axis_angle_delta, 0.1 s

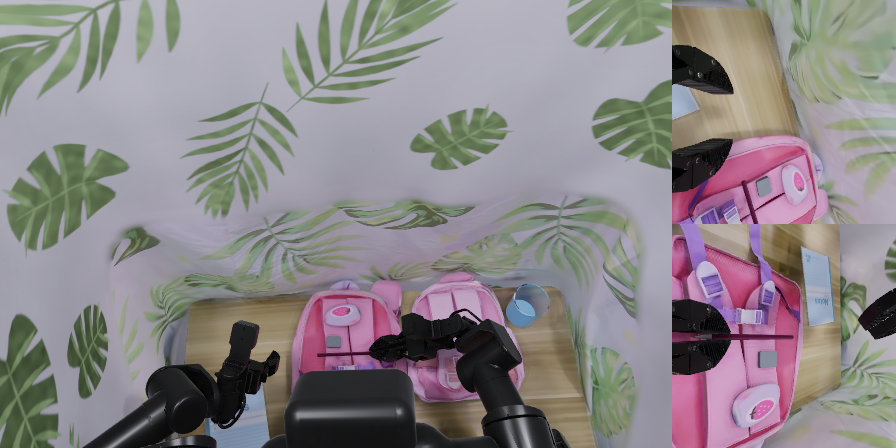R 331 -95 85, 4 77 -64, 100 -5 0, 5. L 328 177 167, 54 -19 -82, -33 -94 0, 52. Camera -46 22 1474, 47 -3 -88, -8 -100 -1

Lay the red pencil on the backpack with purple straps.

right position: 0.1 0.1 -0.8; rotation: -0.37 -0.50 0.78 0.5; gripper: 0.0
left position: 0.0 0.0 0.0; rotation: -0.62 -0.45 0.64 0.1; gripper: 5.3
